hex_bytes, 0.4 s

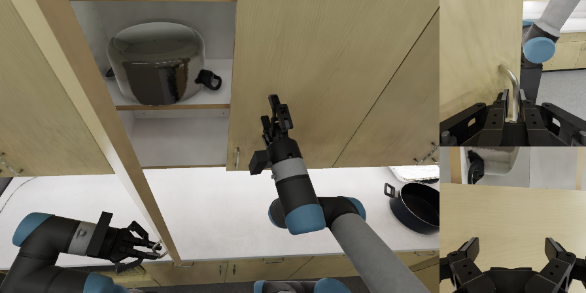R 132 352 448, -18 -28 94, 2 -96 -28, 85. L -170 634 182, 89 46 -3, -4 1 -100, 14. Camera 1074, 1 75 67, 100 -2 0

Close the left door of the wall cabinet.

7F480180080080080000084B76B89681881E7F0D75
